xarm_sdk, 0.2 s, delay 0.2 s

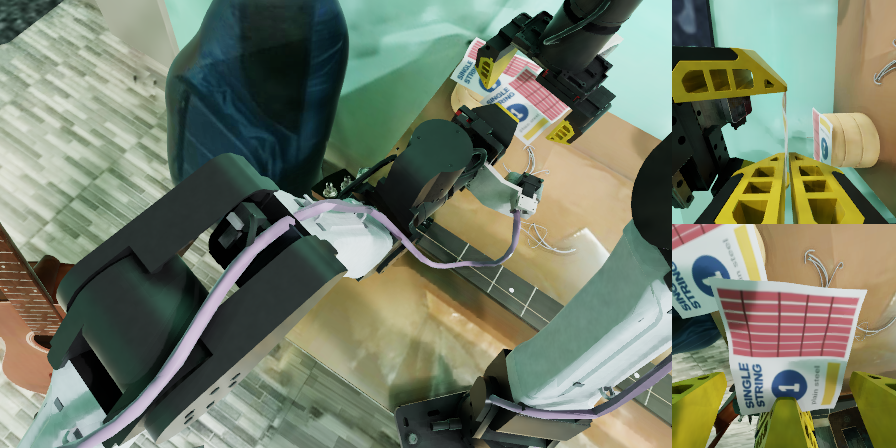R 340 -347 146, -1 0 -100, -86 -51 1, 94. L 327 -322 136, 50 -86 -1, -1 0 -100, 2. Camera 56 -12 545, 37 -17 -91, -20 -98 10
right.set_servo_cartesian([339.9, -347.5, 145.7, 179.6, 0.3, -59.6])
right.set_gripper_position(845)
left.set_servo_cartesian([326.6, -321.5, 135.7, -90.4, -0.2, -149.9])
left.set_gripper_position(20)

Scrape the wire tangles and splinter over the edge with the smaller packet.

right.set_servo_cartesian([341.6, -350.9, 149.6, 179.5, 0.4, -59.6])
right.set_gripper_position(847)
left.set_servo_cartesian([327.0, -320.4, 136.3, -90.1, -0.1, -149.8])
left.set_gripper_position(0)
